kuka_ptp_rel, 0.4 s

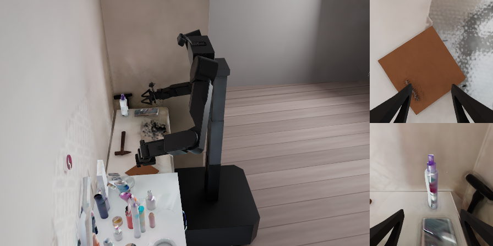R joints 18 13 -18 -86 -12 18 -6, 458 -361 133, 98 0 -21, 0 -100 0, 80. L joints 19 -47 -43 77 17 -55 -24, 439 276 74, 7 -42 -91, -98 -18 1, 56. Torso joints 0. Base. Camera 347 1659 1292, -8 -82 -56, -100 9 0

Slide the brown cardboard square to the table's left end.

R: GRIP(80.3)
L: PTP_REL {A1 -3.82, A2 -3.86, A3 2.05, A4 10.02, A5 7.09, A6 2.02, A7 -7.56}
L: GRIP(70.0)
